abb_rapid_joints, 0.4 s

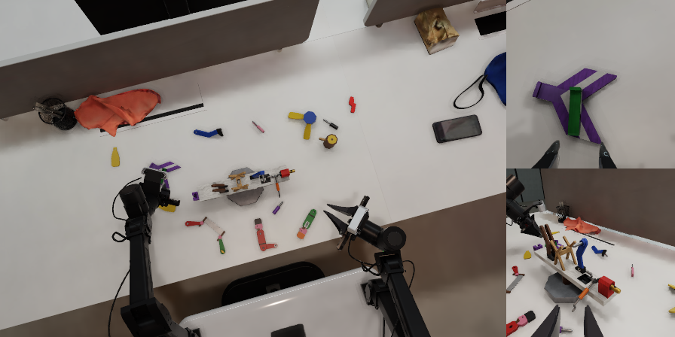R joints -8 53 16 33 -52 -3, 287 -203 204, 71 70 -7, 70 -71 -2, 19. L joints 2 112 82 -24 16 27, 503 278 79, 55 -26 -79, -48 -88 -5, 28. Camera 277 27 1353, 16 -4 -99, -26 -97 0
T_ROB_R: MoveAbsJ [-8.4,52.9,15.6,32.9,-52.4,-3.4], vmax, fine, tool0;
T_ROB_R: g_MoveTo 18.7;
T_ROB_L: MoveAbsJ [2.0,112.4,82.3,-23.5,15.8,27.4], vmax, fine, tool0;
T_ROB_L: g_MoveTo 28.1;

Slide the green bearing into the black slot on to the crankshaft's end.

T_ROB_R: MoveAbsJ [-8.7,53.4,15.7,33.5,-54.1,-4.0], vmax, fine, tool0;
T_ROB_R: g_MoveTo 19.6;
T_ROB_L: MoveAbsJ [2.0,118.8,87.3,-24.1,16.6,28.7], vmax, fine, tool0;
